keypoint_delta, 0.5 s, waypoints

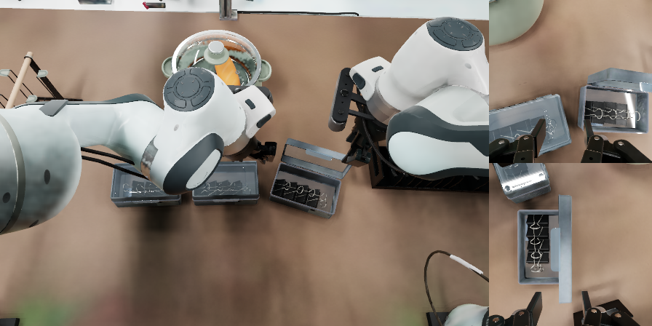R 257 680 381, -8 99 6, 28 -4 96, 49. L 45 707 373, 29 93 21, 94 -25 -22, 48. Camera 863, 4 89 45, 100 -4 0

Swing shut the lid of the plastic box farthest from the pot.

R507501504502499500501501491 L557482540489504518487509437
